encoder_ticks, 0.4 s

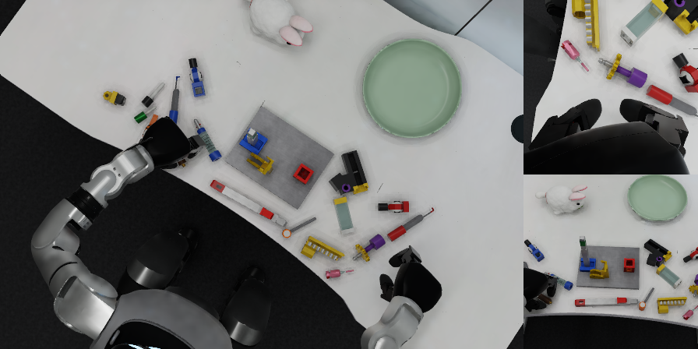R joints -6 -59 8 -1 -18 21 22, 288 -282 69, 1 34 -94, 100 -2 0, 20, tips -10 62 133, -10 90 131, -47 33 64. L joints -6 44 -19 7 46 -11 -11, 278 184 8, -8 -15 -99, 84 -54 2, 22, tips 5 68 123, 7 97 131, 44 39 55. Camera 242 -26 1392, 6 4 -100, 50 -87 0
1985,1372,2144,2033,1841,2285,2299,20,-10,62,133,-10,90,131,-47,33,64,1977,2546,1836,2131,2568,1927,1918,22,5,68,123,7,97,131,44,39,55

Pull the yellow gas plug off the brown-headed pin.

1985,1372,2144,2033,1841,2285,2299,18,-10,61,133,-10,90,131,-47,33,64,1982,2570,1862,2080,2541,1937,1865,30,5,67,124,7,96,130,44,39,55
